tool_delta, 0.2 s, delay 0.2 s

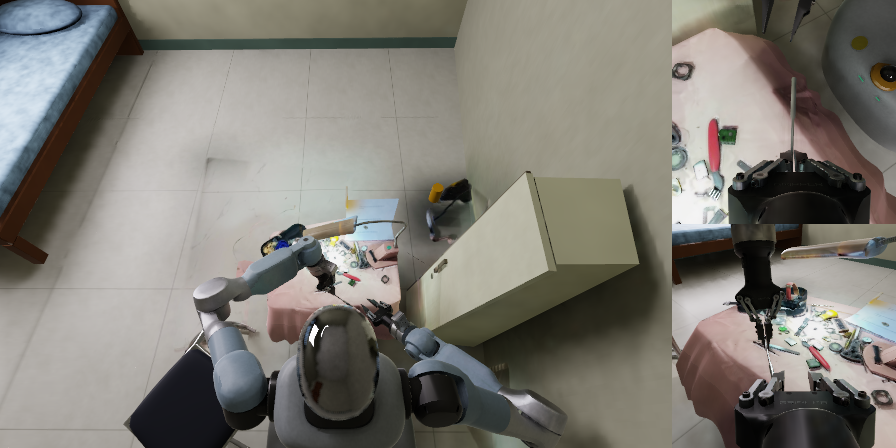R 97 1317 445, -54 55 64, 75 -3 66, 31. L -26 1380 505, 28 94 -19, -54 -1 -84, 5. Camera 1435, -1 85 52, 100 1 0

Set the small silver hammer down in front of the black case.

R515478539509499495499 L464507477501500501495
